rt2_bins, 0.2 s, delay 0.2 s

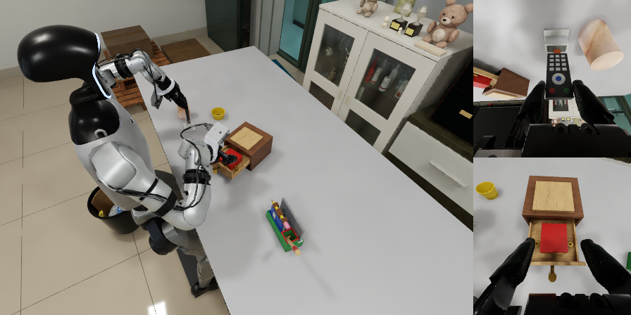R 293 -36 110, 72 27 -64, 37 -93 1, 67. L 260 264 123, 48 -8 -87, 18 98 1, 38. Camera 63 -555 719, 31 59 -74, 89 -46 0

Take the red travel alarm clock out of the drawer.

0 128 128 128 128 128 128 33 128 128 124 128 128 128 255
